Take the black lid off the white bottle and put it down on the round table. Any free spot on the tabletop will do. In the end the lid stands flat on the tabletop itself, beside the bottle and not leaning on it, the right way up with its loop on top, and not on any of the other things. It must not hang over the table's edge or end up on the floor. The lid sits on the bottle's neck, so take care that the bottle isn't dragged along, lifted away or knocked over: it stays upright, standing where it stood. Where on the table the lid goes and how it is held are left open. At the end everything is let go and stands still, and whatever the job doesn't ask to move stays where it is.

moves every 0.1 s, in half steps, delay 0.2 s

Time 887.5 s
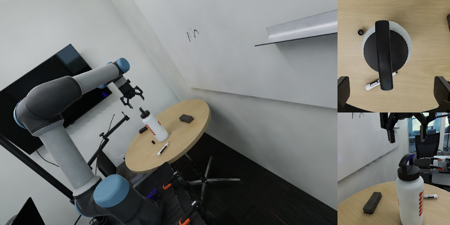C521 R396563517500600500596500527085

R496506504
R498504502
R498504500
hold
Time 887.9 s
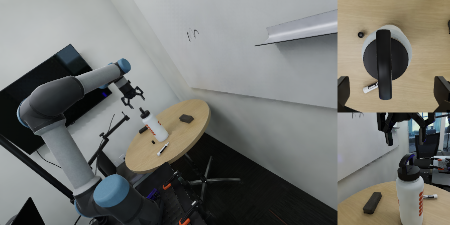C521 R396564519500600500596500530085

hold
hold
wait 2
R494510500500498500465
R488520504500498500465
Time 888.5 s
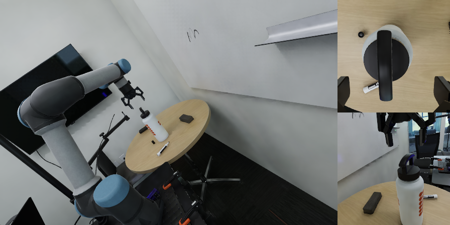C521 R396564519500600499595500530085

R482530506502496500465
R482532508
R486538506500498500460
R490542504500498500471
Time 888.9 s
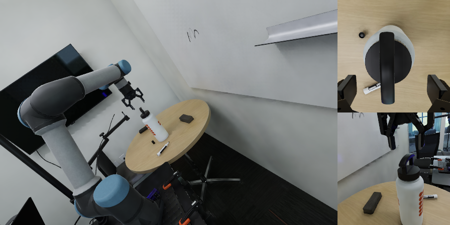C521 R395566520500600500595500531065

R494544502500500500478
R496542500500500500478
R498534500500500500463
R500524500500500500471
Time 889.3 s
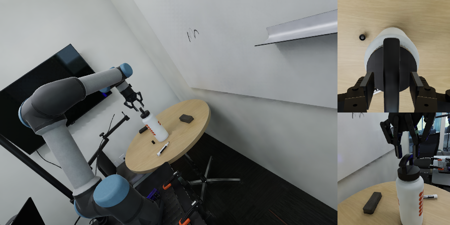C521 R393570520500600500595500532033

R500516500500500500472
R500510500500500500472
R500506500500500500484
R500506500500500500483
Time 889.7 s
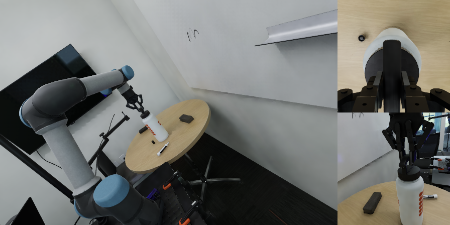C521 R393573520501600500595500532017

R500494498500500502483
R500482498
R500472498
R500460498
R502450498
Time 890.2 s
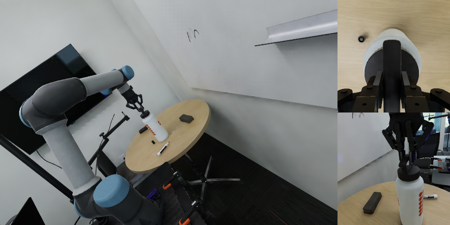C521 R393573520500600500595500532017

R502444500
R502446500
R502456500
R502468500
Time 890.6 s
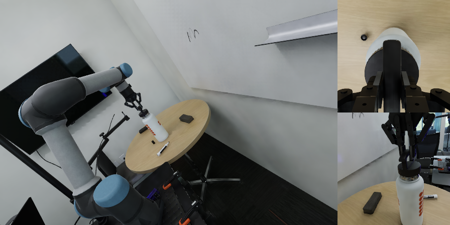C521 R393569520500600499595500532017

R502478500
R502484500
R504488500
R504492500
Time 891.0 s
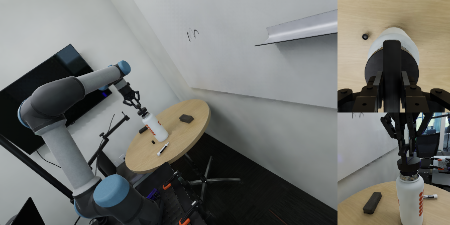C521 R393565520500600500595500532017

R502496500
hold
hold
hold
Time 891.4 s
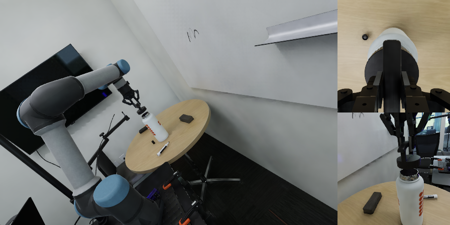C521 R393564520500600500595500532017

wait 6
R555502468
R651502402
R694500367
R671498379
R620498411
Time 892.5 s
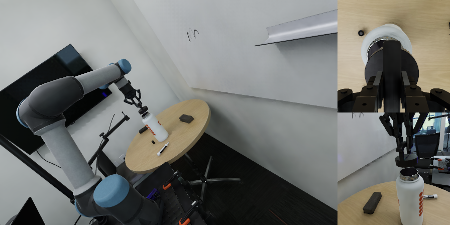C521 R400564516500600500595500532017

R567498446
R531498473
R512498490
hold
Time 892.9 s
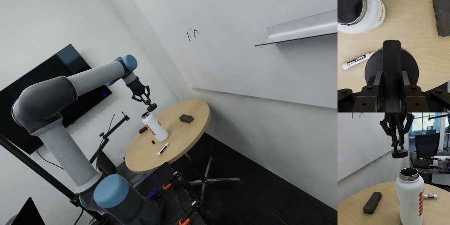C521 R417564504500600500595500532017

R490498508
R488498510
R488500510
R490500510
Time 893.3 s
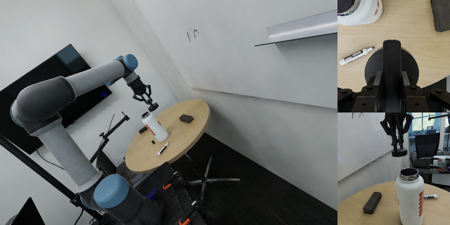C521 R419564502500600500595500532017

R492502506
R496502504
hold
hold
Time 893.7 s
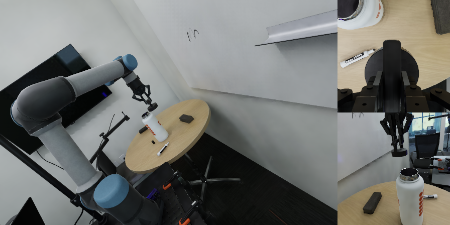C521 R418564503500600500595500532017

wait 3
R506514500
R520552503
R536610505
R554670501
R564724490
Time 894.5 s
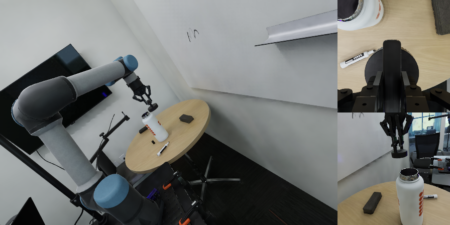C521 R419567504500600500595500532017

R567758474
R551706473
R543708459
R535694447
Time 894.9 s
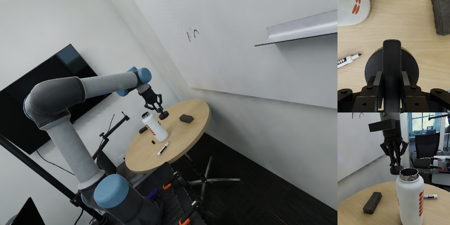C521 R426594503500600500595500532017

R526682441
R521648447
R513600460
R507560474
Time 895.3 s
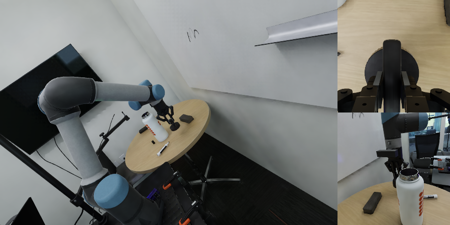C521 R430613498500600500595500532017

R504532486
R502516492
R500508496
R500504498
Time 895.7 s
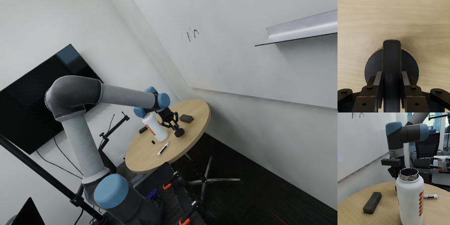C521 R431623494500600500595500532017

hold
hold
hold
hold
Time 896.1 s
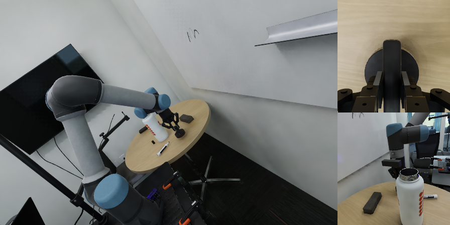C521 R431624494500600500595500532017

R500510500
R500522500
R500526500
R500522500500500500528
R500516500500500500528
R500510500500500500528
R500506500500500500528
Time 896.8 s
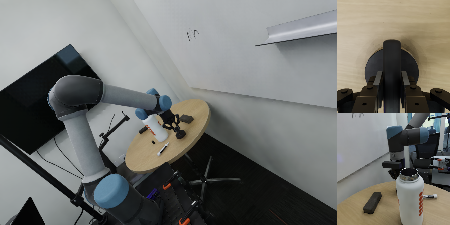C521 R431626494500600500595500532017

R500492500500500500540
R500478500500500500526
R500466500500500500520
R500456502500500498520
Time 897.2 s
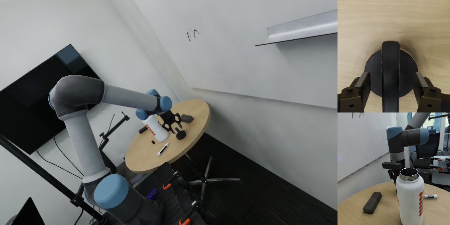C521 R431627494500600500595500532045

R502460502500500498508
R502456502500500498520
R500454502500500498520
R500448504500500500520
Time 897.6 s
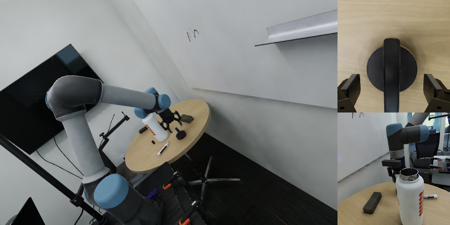C521 R431623494500600500595500532065

R500446504500500500520
R500444504502500500507
R498444504
R498456504
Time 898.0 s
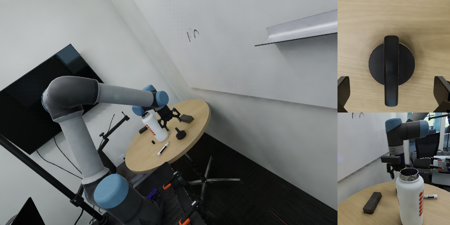C521 R431618493500600499595501532085

R500468502
R500478502
R500486502
R500488504
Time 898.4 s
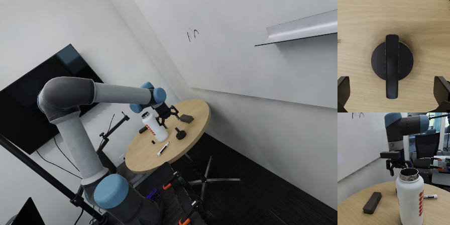C521 R431614494500600500595500532085

R500490504
R500492504
R500494502
hold
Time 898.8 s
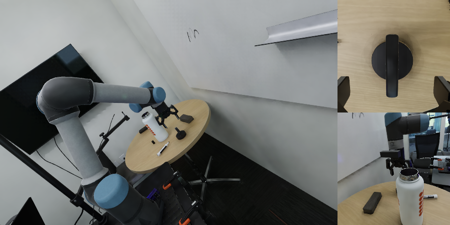C521 R431613494500600500595500532085

hold
hold
hold
hold
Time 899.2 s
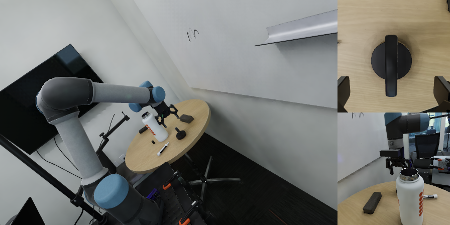C521 R431612494500600500595500532085

hold
hold
hold
hold
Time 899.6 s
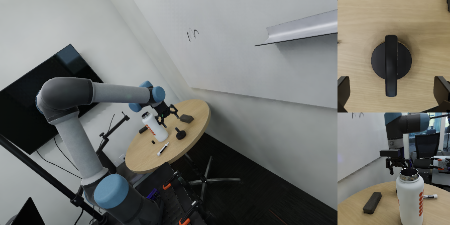C521 R431612494500600500595500532085

hold
hold
hold
hold
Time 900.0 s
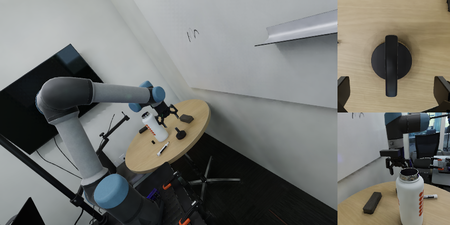C521 R431612494500600500595500532085

hold
hold
hold
hold
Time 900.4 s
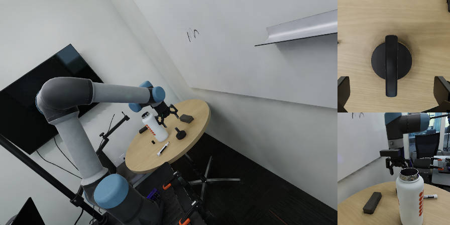C521 R431612494500600500595500532085

done
